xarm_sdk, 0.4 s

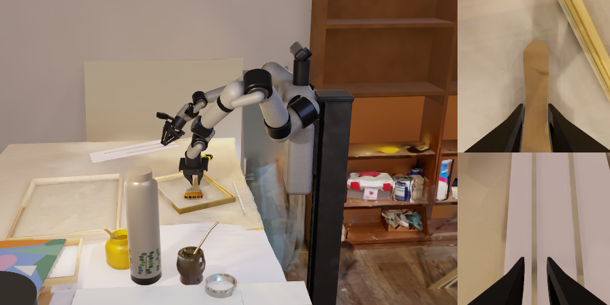R 586 -350 21, 58 36 -73, 52 -85 -1, 20. L 416 125 32, -3 -30 -95, -100 4 2, 22. Base. Camera 290 1938 810, 0 -94 -34, -100 0 0
right.set_servo_cartesian([586.3, -350.3, 21.4, -179.3, -42.9, 30.9])
right.set_gripper_position(192)
left.set_servo_cartesian([416.3, 125.2, 31.7, 178.7, -17.8, -92.0])
left.set_gripper_position(211)
base.move(0.0, 0.0, 0.0)

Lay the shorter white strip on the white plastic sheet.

right.set_servo_cartesian([586.2, -350.5, 21.5, -179.3, -42.9, 30.9])
right.set_gripper_position(207)
left.set_servo_cartesian([420.3, 127.2, 29.9, 179.3, -17.6, -92.1])
left.set_gripper_position(387)
